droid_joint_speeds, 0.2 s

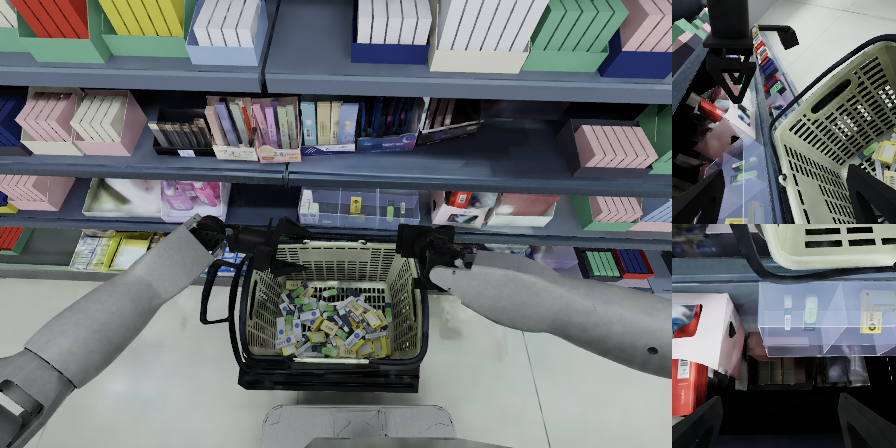R joints -36 -48 76 111 93 6 65, 528 -132 590, 71 -5 -70, 7 100 0, 71. L joints 17 48 -44 -86 8 -50 49, 472 124 604, -8 -97 -24, -72 22 -66, 75. Torso joints -520. Base. Camera 160 61 1260, 50 0 -87, 0 -100 0

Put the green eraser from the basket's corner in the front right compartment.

[0.02, -0.08, 0.00, 0.09, 0.00, -0.02, 0.00, 0.20, 0.00, 0.00, 0.00, 0.00, 0.00, 0.00, 0.00, 0.15, 0.000, 0.000, 0.000, 0.00]
